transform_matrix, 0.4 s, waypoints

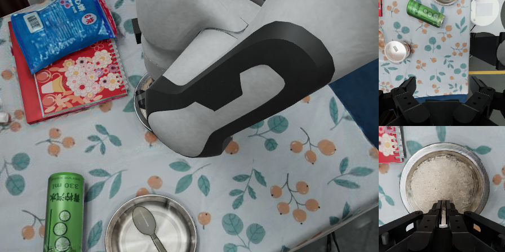R 452 -137 50, -2 1 -100, -20 -98 0, 6. L 323 254 298, -4 1 -100, -100 2 4, 85. Camera 152 3 782, 34 -18 -92, -45 -89 1
right matrix: 0.979 -0.202 -0.023 0.452 -0.202 -0.979 0.005 -0.137 -0.023 -0.001 -1.000 0.050; gripper: 0.006
left matrix: -0.016 -0.999 -0.035 0.323 -1.000 0.016 0.008 0.254 -0.008 0.035 -0.999 0.298; gripper: 0.085

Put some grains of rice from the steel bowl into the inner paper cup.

right matrix: 0.978 -0.207 -0.002 0.454 -0.207 -0.978 -0.001 -0.144 -0.002 0.001 -1.000 0.070; gripper: 0.000
